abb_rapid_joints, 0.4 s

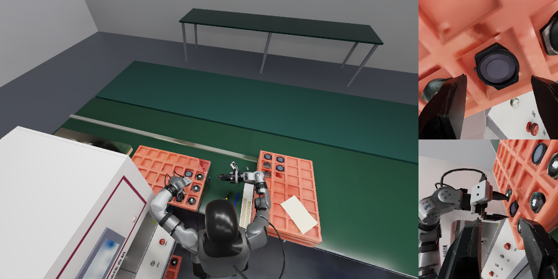R joints -62 -36 11 42 100 83 20, 332 -23 181, 14 98 -14, 20 -17 -97, 34. L joints -108 69 -100 -1 -60 75 -41, 275 215 89, -1 0 -100, -75 -66 1, 57. Camera -128 67 1104, 63 -4 -78, -6 -100 0
T_ROB_R: MoveAbsJ [-62.2,-36.2,10.6,42.2,100.1,82.8,19.7], vmax, fine, tool0;
T_ROB_R: g_MoveTo 34.2;
T_ROB_L: MoveAbsJ [-108.0,68.9,-99.7,-0.8,-60.1,75.5,-40.7], vmax, fine, tool0;
T_ROB_L: g_MoveTo 57.3;

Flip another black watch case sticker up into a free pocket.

T_ROB_R: g_MoveTo 34.1;
T_ROB_L: MoveAbsJ [-106.0,69.2,-98.0,-1.2,-62.1,75.6,-36.9], vmax, fine, tool0;
T_ROB_L: g_MoveTo 48.8;
